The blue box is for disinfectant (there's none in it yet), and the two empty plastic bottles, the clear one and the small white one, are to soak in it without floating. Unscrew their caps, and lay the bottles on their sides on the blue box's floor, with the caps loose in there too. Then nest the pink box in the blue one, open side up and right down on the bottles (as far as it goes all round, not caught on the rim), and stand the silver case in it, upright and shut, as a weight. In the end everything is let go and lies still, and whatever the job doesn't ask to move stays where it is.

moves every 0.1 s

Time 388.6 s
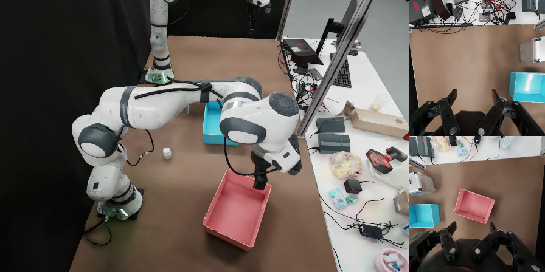C552 R545679347501600505489505401087e429633367 L576692617502600502495502400088e457635632

R498502506500500500462 L498502495499502499500
R495505512500501500462 L496505491498505498500
R488512530500502500463 L490511478495511496500
R482517546500503500479 L483516467493517494500
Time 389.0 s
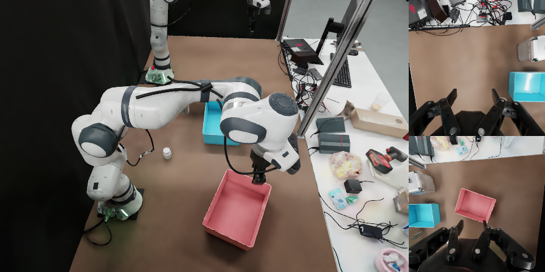C552 R544682351500600505489505401052e428633367 L577694614504600499490500401088e455634632

R472522564499504499495 L475519459491521493500
R464525575499504499500 L468520457491523492500
R458527578498504498500 L465520457491523491500
R455528577497505498500 L465520458491523490500
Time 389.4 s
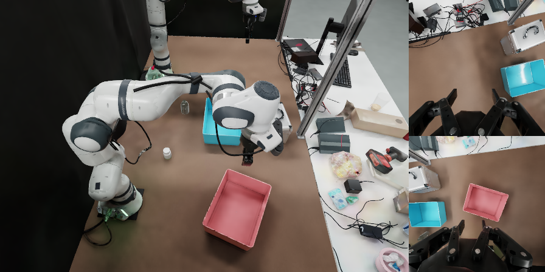C552 R538689374499600506486506401049e420630371 L572701600510599487467491406088e447631631

R455530574497505498500 L465521459491523490500
R457530572497505498500 L466521459491524490500
R459531571497505498500 L467522459491524490500
R461530570497506498500 L469521459491524490500
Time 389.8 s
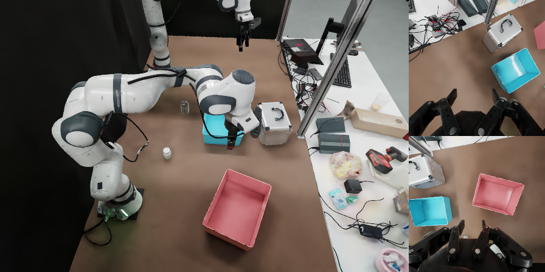C552 R527699399499600505482505402049e410629374 L564709586513596474444486418088e439629629

R462530571498506498500 L470521458490523490500
R463529571498506498500 L470520458490523490500
R464528572499505498500 L471519458490523490500
R464528573499505498500 L471519458491523490500
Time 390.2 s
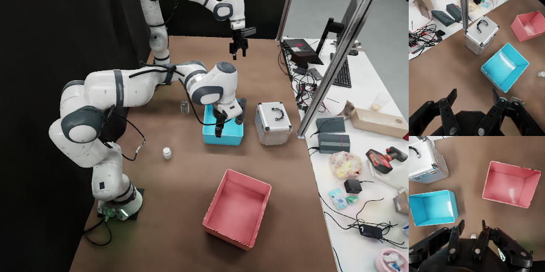C552 R517709422500600502478502402049e407629376 L557717573513591460425483436088e435629628

R465527574500506499500 L472518458491523489500
R466528575500506499500 L473518458490523489500
R468529576501506499500 L473518458490523489500
R470531578501506500500 L474519458490523490500
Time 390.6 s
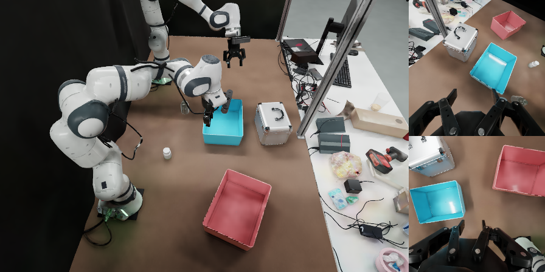C552 R506717445501600501474501403049e407629380 L549723559509585448411484458088e435629627

R472532579501506500500 L476520457490522490500
R473532579500505501500 L478522456490522490500
R475532579500505500500 L480524455490523490500
R478530580499505500500 L481525454490523490500
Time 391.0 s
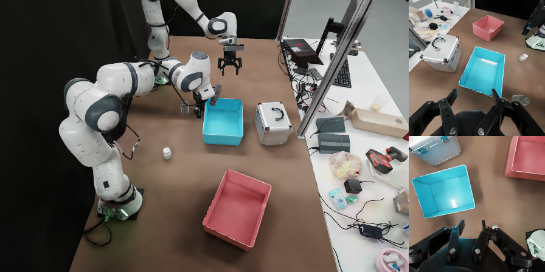C552 R495728469500600502470502405049e414630385 L541730547503578438402490482088e438629626

R479529582499505500500 L483524454490522490500
R480529584499505500500 L484523455490521491500
R480529585499505500500 L488517463492517492500
R480530586499505500500 L493511470494513494500
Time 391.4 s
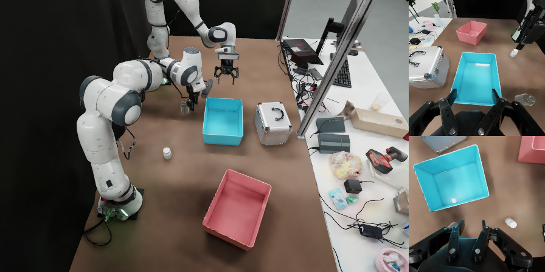C552 R485737492500600501466501406049e425635394 L535737536495573432400496503088e443631624

R480530587500505500500 L500504480495508496500
R480531588500505500500 L503499487496504497500
R480534587500505500500 L504496491497502498500
R481537585499505499500 L503495492497501498500
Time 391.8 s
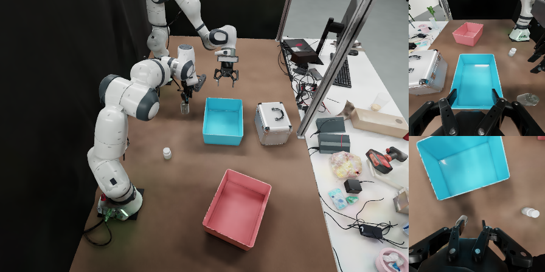C552 R476747516499600501462501407049e435645408 L535739533493572431400498508088e446632623

R484540575499504499500 L502495493498501498500
R487541566498503499500 L502496493
R494533549 L502497494
R500523535 L501498496
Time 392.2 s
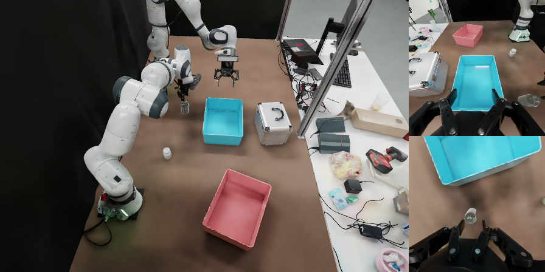C552 R469760534498600501461500408049e439658422 L535738532494571430400500509088e446632623

R505510521 L501500498
R507500511499502498500
R507495506499502497500
R506493503499502497500
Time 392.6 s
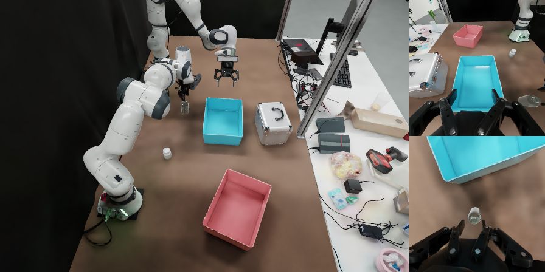C552 R470762537498600501461500408049e440662426 L535738532494571430400500509088e446632623

R505494502499501497500
R504496502499501497500
R503497502
R501498502
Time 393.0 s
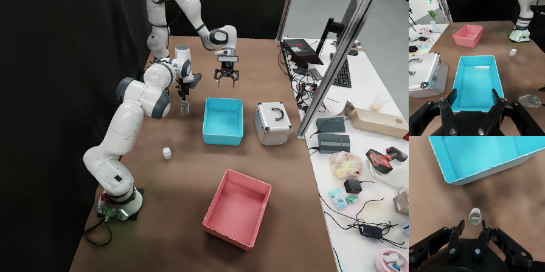C552 R471761538500600501460500408049e440662426 L535738532494571430400500509088e446632623

hold
hold
hold
hold
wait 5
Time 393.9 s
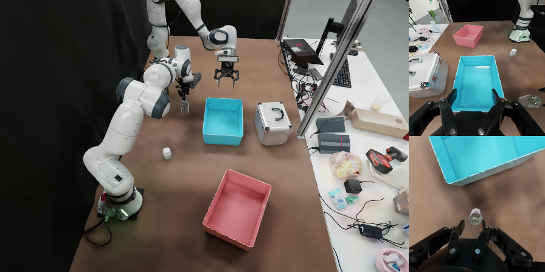C552 R471761538501600500460500409049e440663427 L535738532494571430400500509088e446632623

R497505500
R495509501
R494515501
R494518501
R495518501
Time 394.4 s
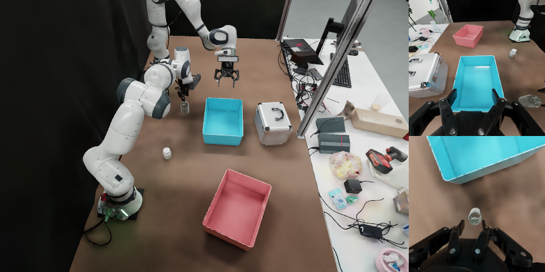C552 R469765538500600499460499408049e440664428 L535738532494571430400500509088e446632623

R496516500
R497514499
R497511498
R498510498
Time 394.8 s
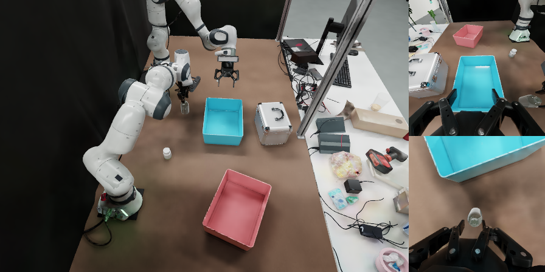C552 R469769539500600499460499408049e440666429 L535738532494571430400500509088e446632623

R498510497
R499510497
R499507497
R499505497
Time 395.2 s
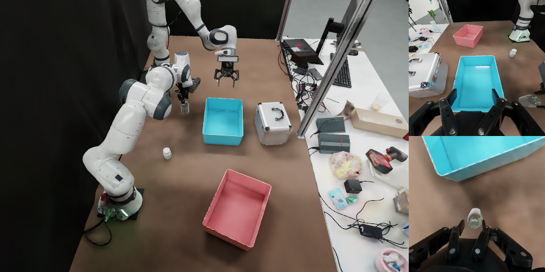C552 R469771539500600499460499408049e441667429 L535738532494571430400500509088e446632623

R498502497
R498501497
R498501497
R499501496
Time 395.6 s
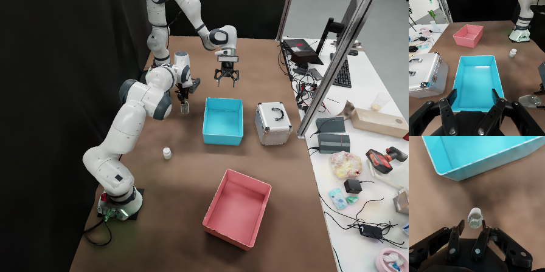C552 R469772539500600500460500408049e441667429 L535738532494571430400500509088e446632623

R499499495
R500497495
R500496496
R500495497
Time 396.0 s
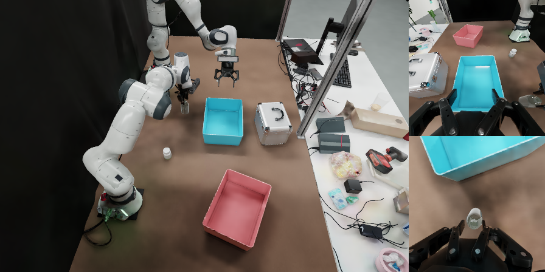C552 R468772539500600500460501408049e440666429 L535738532494571430400500509088e446632623

R500497498
hold
hold
hold
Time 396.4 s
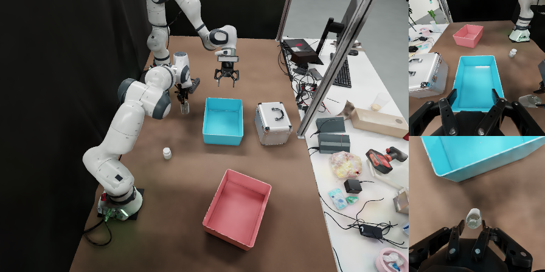C552 R468771538501600500460501408049e440665428 L535738532494571430400500509088e446632623

hold
hold
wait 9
R500501501500500501460
R500501501500500501460
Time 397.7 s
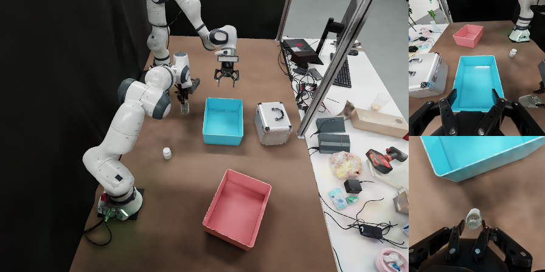C552 R469771538501600500460501408049e440665428 L535738532494571430400500509088e446632623

R500501501500500501460
R500501501500500501467
R500500501500500501477
R500500501500500501477
